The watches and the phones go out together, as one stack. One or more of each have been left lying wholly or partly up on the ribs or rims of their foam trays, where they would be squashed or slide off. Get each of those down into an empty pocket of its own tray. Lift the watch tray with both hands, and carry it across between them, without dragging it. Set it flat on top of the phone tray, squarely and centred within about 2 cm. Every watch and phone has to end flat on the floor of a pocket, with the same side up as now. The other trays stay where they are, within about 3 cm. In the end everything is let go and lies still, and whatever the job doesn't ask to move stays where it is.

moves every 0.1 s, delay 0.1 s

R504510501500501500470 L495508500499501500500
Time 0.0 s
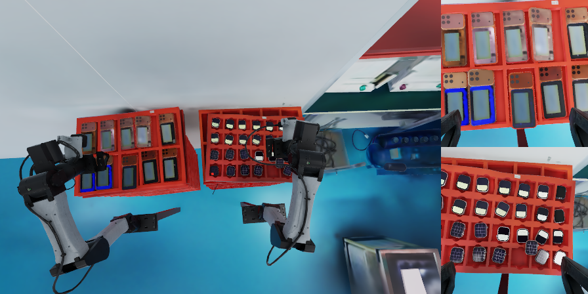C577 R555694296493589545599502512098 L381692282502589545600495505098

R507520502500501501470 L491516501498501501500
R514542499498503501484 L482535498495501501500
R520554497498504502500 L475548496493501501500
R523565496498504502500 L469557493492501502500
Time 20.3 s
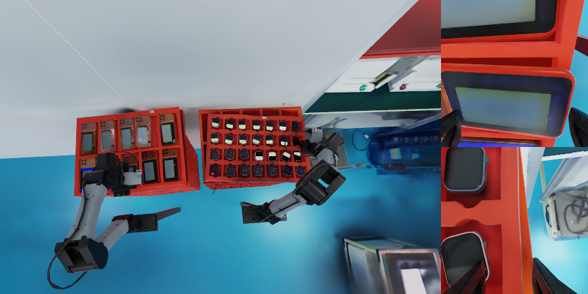C577 R609773314490587549599511500045 L389750265498600503511503401097

L500507494497500500500
L500504496
hold
hold
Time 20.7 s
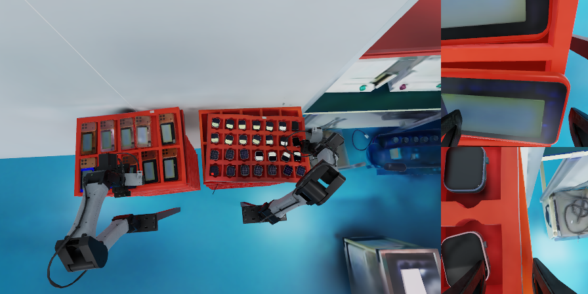C577 R609773314490587549599511500045 L389752263498600500511501401097

hold
hold
L500499499500500500486
L500499500500500500486
L500499500500500500491
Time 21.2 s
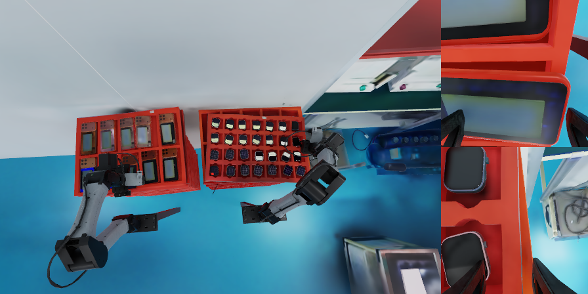C577 R609773314490587549599511500045 L389752263498600500511501401088

hold
hold
hold
L500499500500500500485
L500499500500500500485
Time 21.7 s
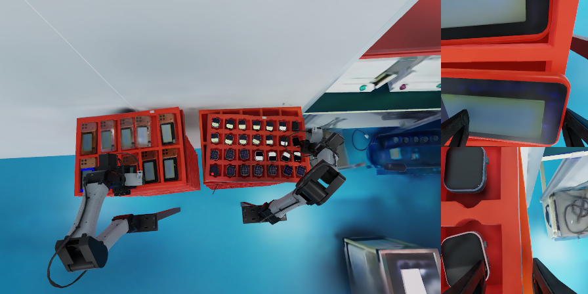C577 R609773314490587549599511500045 L389752263498600500511500401081

L499499502501500500492
L499499505
L499499505
L499499505
L499499506502500500490
L499500506501500500490
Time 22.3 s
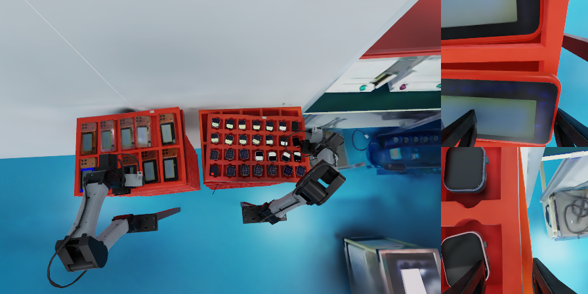C577 R609773314490587549599511500045 L389752262498600498511498401068

L499500511502500500492
L498500515
L498499519
L497500523503500500500
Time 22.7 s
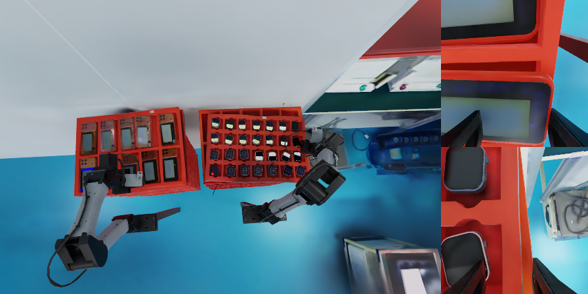C577 R609773314490587549599511500045 L389752261499600496511496401060

L497500522504500501500
L498500520505500501500
L498500518506500501500
L497500518506500501500
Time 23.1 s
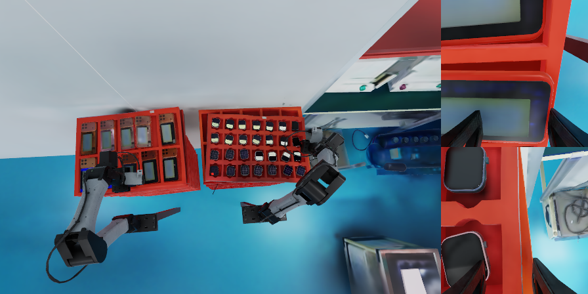C577 R609773314490587549599511500045 L389752262499600494511494401060

L497500518506500501500
L498500518506500501500
L498500518506500501500
L498500518506500501500
L497499519506500501500
L497498520506500501500
L497497521506500501500
L497497522506500501500
L498496518505500501500
L499498507
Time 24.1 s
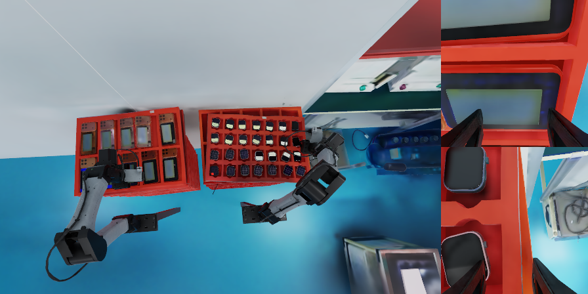C577 R609773314490587549599511500045 L388751268498600501511501401059

hold
L500501496497500500500
L501501496497500500500
L501500495497500500500
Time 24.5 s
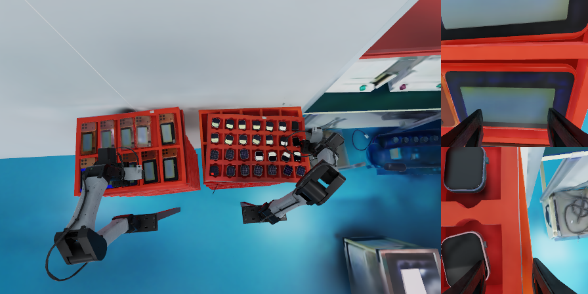C577 R609773314490587549599511500045 L388751270498600503511503401059

L501500495497500499500
L500500495497500499500
L501501495
L501501496
L501500498
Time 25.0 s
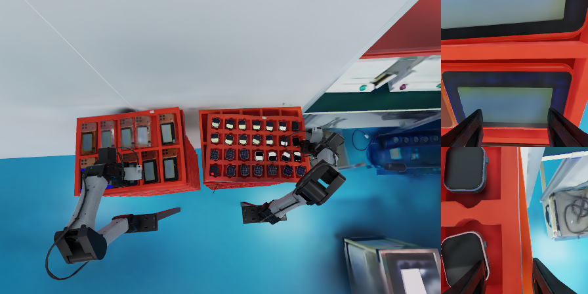C577 R609773314490587549599511500045 L388751269498600501511501401059

hold
hold
hold
hold
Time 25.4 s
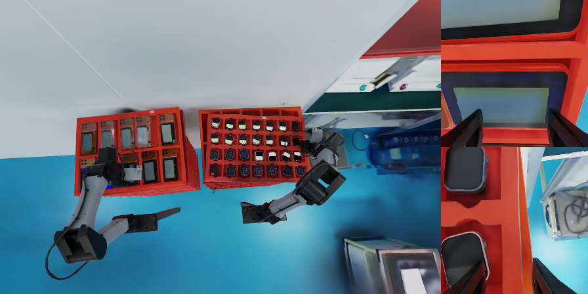C577 R609773314490587549599511500045 L388751269498600500511500401059

L501488499500490499500
L502477497500480498500
L505471518502462496539
L509470536505448495539
L513481559505438493523
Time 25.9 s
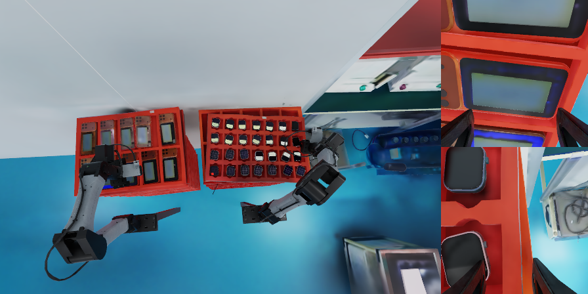C577 R609773314490587549599511500045 L388744272499600502530502405086

L517494571504433492500
L519502576504431492500
L518502579505429493500
L517499581507430493500
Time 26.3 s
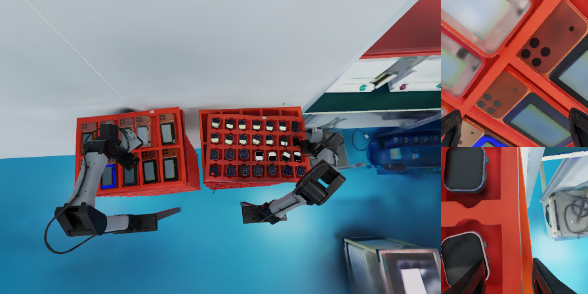C577 R609773314490587549599511500045 L394742294503600505578501437097

L515498583508430494500
L512502567507442495500
L510507551506454497500
L505517529503471499500
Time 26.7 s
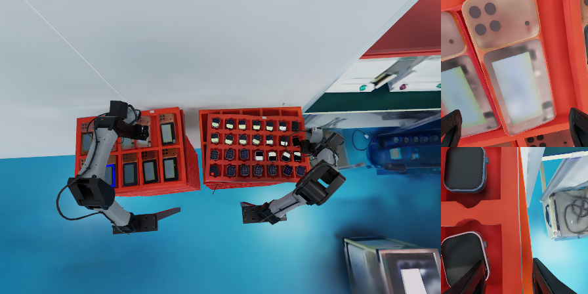C577 R609773314490587549599511500045 L400742319505599514600496491097

L501525519503484501500
L498526510502491502500
L497526506501495502500
L498519504501497502500
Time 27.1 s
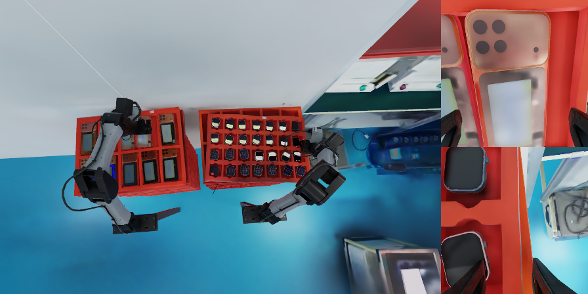C577 R609773314490587549599511500045 L402747323504599514600494508097

L498513504501497502500
L498509504502498502500
L498507504502498502500
L498507503501498503500
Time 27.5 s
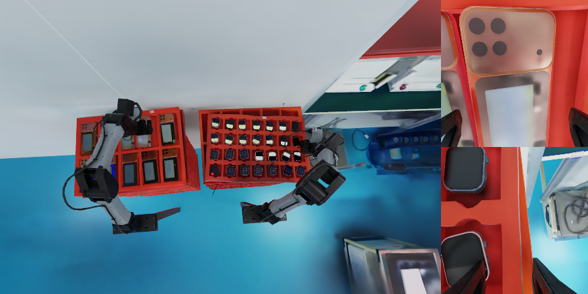C577 R609773314490587549599511500045 L402750324504599514599494509097

L498507502501498503500
L498506502501498502500
L499505501
L499502502
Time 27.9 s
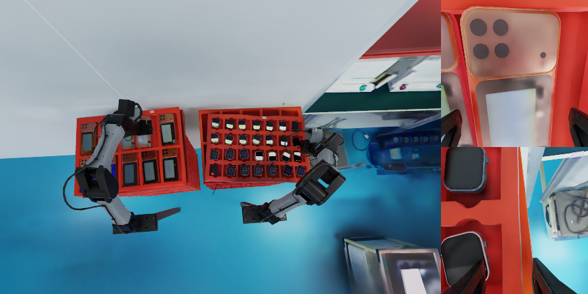C577 R609773314490587549599511500045 L401751324503599515599496510097

hold
hold
hold
hold
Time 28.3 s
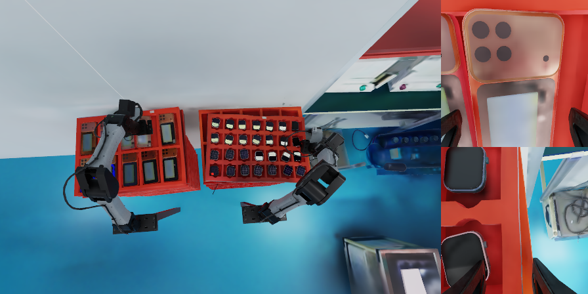C577 R609773314490587549599511500045 L401752325502599516599496511097

hold
L500500499500500500479
L500500499500500500479
L500500499500500500488
hold
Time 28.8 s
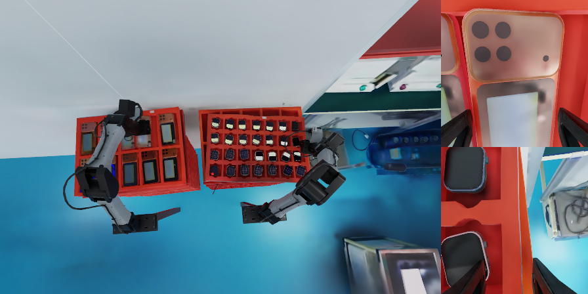C577 R609773314490587549599511500045 L401752325502599516599496511078

hold
hold
L500499500500500500478
L500499500500500500478
L500498501500500500488
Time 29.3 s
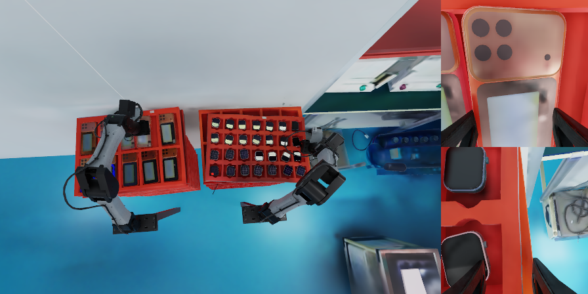C577 R609773314490587549599511500045 L401752324501599515599497511062

L502498501
L503498501
L502498501
L502498501500501499478
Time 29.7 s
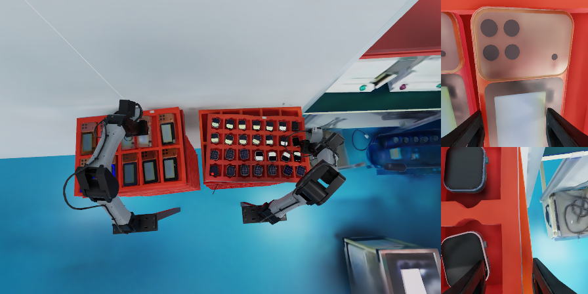C577 R609773314490587549599511500045 L400752324500599515599498511056

L502498501500501499478
L503498502501501499487
L503499502
L503500501
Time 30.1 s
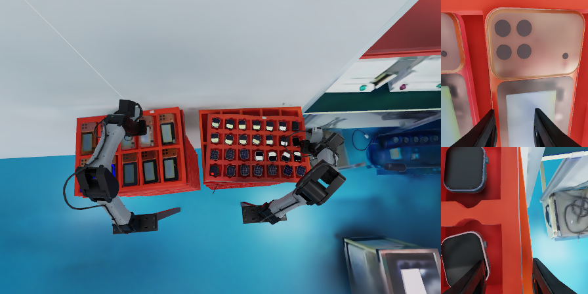C577 R609773314490587549599511500045 L400752324500599515599498511035

L502500501
L502500500500500499478
L502500500500500499478
L502500501500500499488
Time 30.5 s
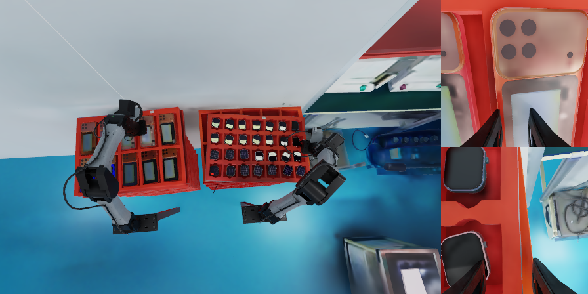C577 R609773314490587549599511500045 L401752324501599515599497511020

L498499501
L495500501
L494500500
L495501499
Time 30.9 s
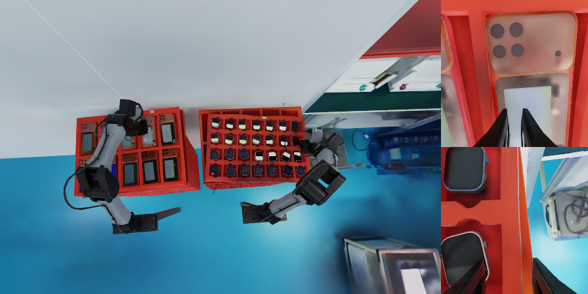C577 R609773314490587549599511500045 L402751325504599515599495510014

L495501500
L496501500
L497501500
L498501500
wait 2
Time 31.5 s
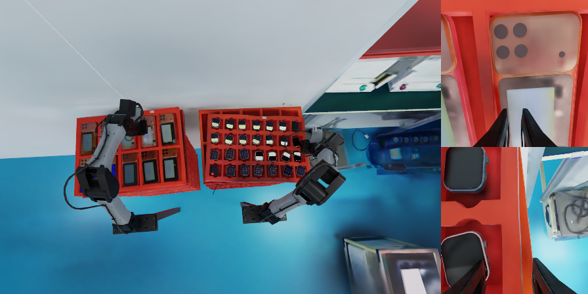C577 R609773314490587549599511500045 L402751325502599515599496510014

hold
hold
L500488499
L500477497499499500500
L520470493503499501530
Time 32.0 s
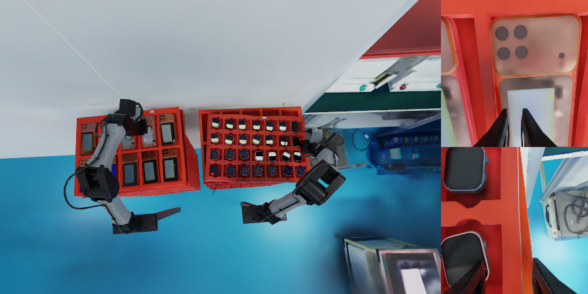C577 R609773314490587549599511500045 L402750325502599516599496510014

L541469487506499502530
L564477477507501503517
L577479473510502503500
L577485472512500502500
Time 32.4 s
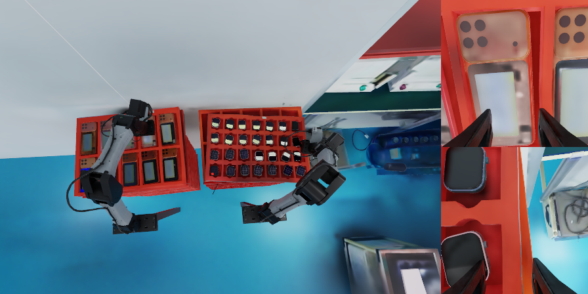C577 R609773314490587549599511500045 L416745322500598519600499507043

L572489475513498502500
L569491477513497502500
L569490479513497503500
L569490479513497503500
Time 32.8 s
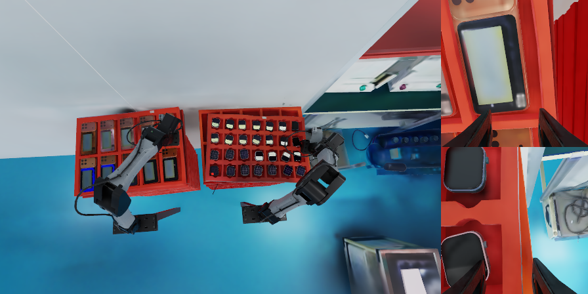C577 R609773314490587549599511500045 L443744312498596527600502500043

L569491480513497503500
L570495482513498503500
L568499481511498504500
L555507484509498503500
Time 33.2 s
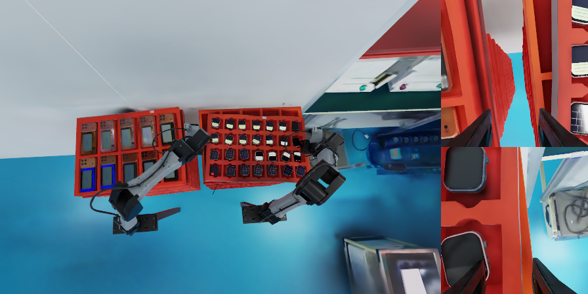C577 R609773314490587549599511500045 L470742305498592540600504496043

L542512489508498502500
L520522494506498502500
L508528501504497501500
L500531504503497500500
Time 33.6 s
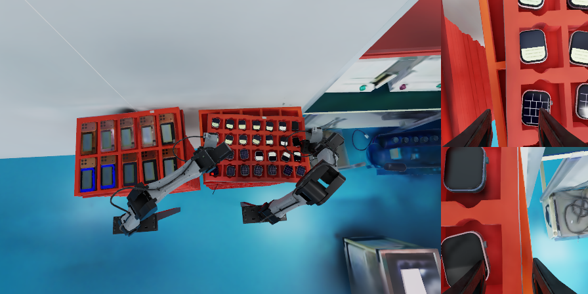C577 R609773314490587549599511500045 L485747299498589545600506493043

L496536502502498501500
L493533500
L493528500501499502500
L495516501
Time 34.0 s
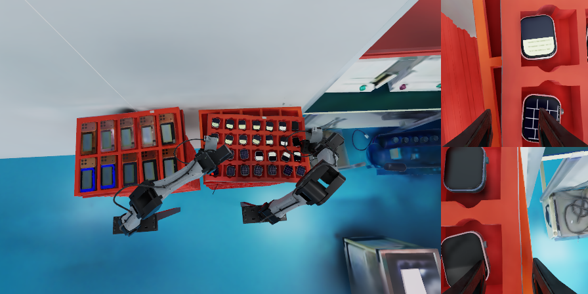C577 R609773314490587549599511500045 L484757299496589545600507494043

L497508503
L496505502
L495505501
L494505500
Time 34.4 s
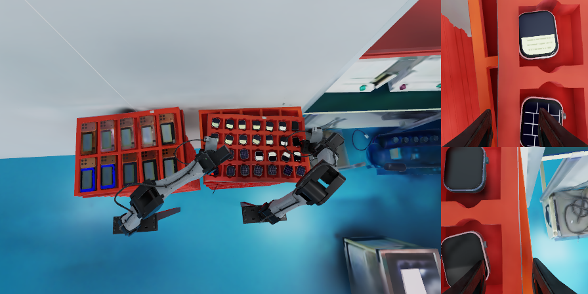C577 R609773314490587549599511500045 L485758299497589546600506495043

L494505500
L494505500
L496503500
L498502500
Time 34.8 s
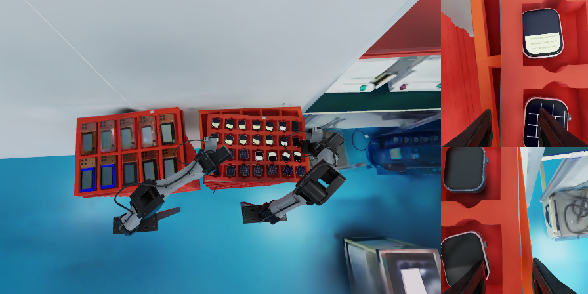C577 R609773314490587549599511500045 L484759299496589546600507495043

hold
hold
hold
R502502500500500500485 L499504500500499500487
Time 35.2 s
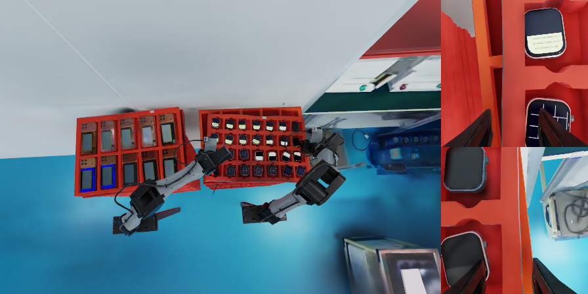C577 R609773314490587549599511500045 L483759299495588546600508495043

R503504500500500500485 L499506500500500500487
R503504500500500500469 L500506500500500500469
R503504500500500500477 L500504500500500500476
R500502501500499501488 L500503500500500500488
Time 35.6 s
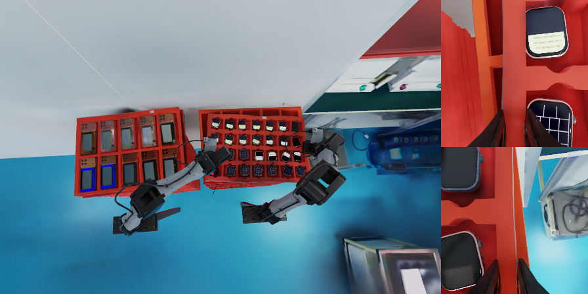C577 R610773314491587549599510500019 L483760299495588547600508496019

R499502501500499501489 L501503499499500500490
R499502501500500501489 L501503500499500500490
R499502501 L501503500499500500490
R500486504501499501490 L501484502501500499490
R501469507503499500490 L502464504503500498490
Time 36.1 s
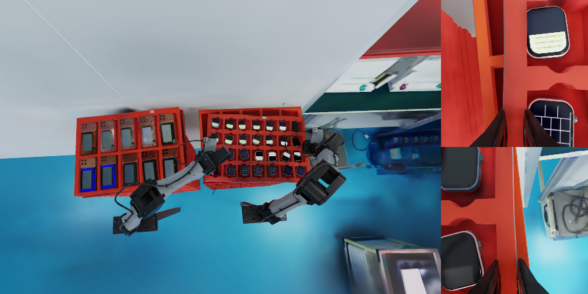C577 R610773314491587549599510500018 L483760299495588547600508496018

R500447507503500498490 L501444505504500495490
R501425507504501495490 L501424506505500492490
R496400505505502492490 L496413506506501489490
R491381505507504490490 L490403506508502486490
